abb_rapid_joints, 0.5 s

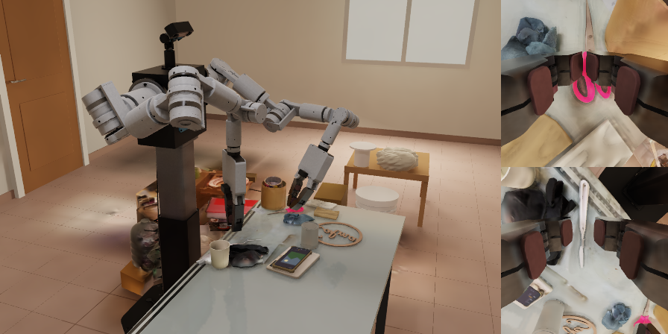R joints -150 -73 -34 105 -65 62 -147, 342 -204 80, -1 0 -100, -61 79 1, 41. L joints -145 -91 122 -40 130 -104 -66, 469 154 20, -36 -31 -88, -64 77 0, 20. Camera 939 -1681 895, -32 88 -34, 94 34 0
T_ROB_R: MoveAbsJ [-149.8,-72.9,-34.1,105.0,-64.9,62.0,-147.4], vmax, fine, tool0;
T_ROB_R: g_MoveTo 41.3;
T_ROB_L: MoveAbsJ [-144.9,-91.1,122.2,-39.8,129.8,-103.8,-66.0], vmax, fine, tool0;
T_ROB_L: g_MoveTo 19.8;

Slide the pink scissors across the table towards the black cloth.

T_ROB_R: g_MoveTo 40.6;
T_ROB_L: MoveAbsJ [-145.0,-91.1,122.3,-40.9,129.6,-104.3,-66.1], vmax, fine, tool0;
T_ROB_L: g_MoveTo 20.0;
